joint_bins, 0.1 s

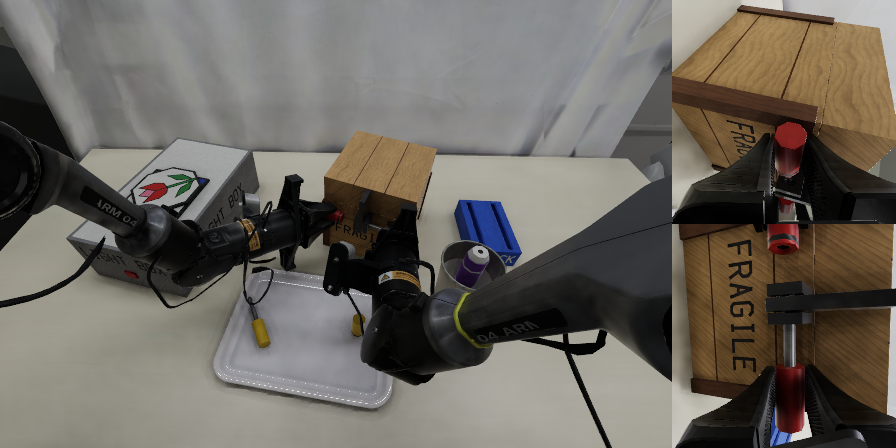R joints 54 113 -40 70 -63 -108, 357 -110 109, 94 -10 -33, 31 -14 94, 19. L joints -26 124 -51 30 -58 -109, 402 -5 105, 59 -77 -24, 24 -11 96, 19. Camera 20 -22 492, 68 0 -73, 2 -100 1

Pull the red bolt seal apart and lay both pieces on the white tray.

128 127 130 127 128 129 42 128 128 128 128 128 128 40
